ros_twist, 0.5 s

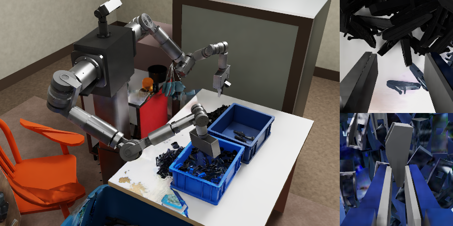R 588 -155 139, 21 7 -98, 84 -53 14, 7. L 507 396 183, 1 0 -100, -12 -99 0, 28. Camera 874 -1473 1332, -28 78 -56, 94 34 0

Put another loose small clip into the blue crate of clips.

right_twist: {linear: {x: 0.036, y: -0.036, z: -0.068}, angular: {x: 0.01, y: -0.02, z: -0.01}}
right_gripper: {position: 0.022}
left_twist: {linear: {x: 0.000, y: 0.000, z: 0.000}, angular: {x: 0.00, y: 0.00, z: 0.00}}
left_gripper: {position: 0.029}
